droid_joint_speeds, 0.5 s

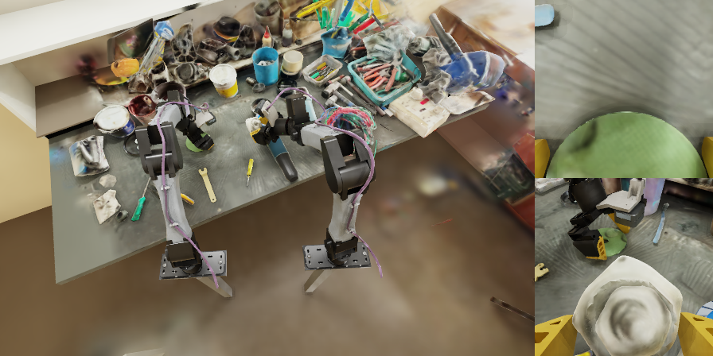R joints 15 108 67 5 -44 -26, 434 4 148, 38 82 -42, 90 -43 -2, 60. L joints 6 138 109 -48 21 59, 512 226 13, 24 -34 -91, -82 -58 0, 93. Camera -197 -13 925, 48 -1 -88, -6 -100 -2

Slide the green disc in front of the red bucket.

[0.00, 0.00, 0.00, 0.00, 0.00, 0.00, 0.79, 0.11, 0.00, 0.01, -0.04, 0.02, 0.16, 0.00]
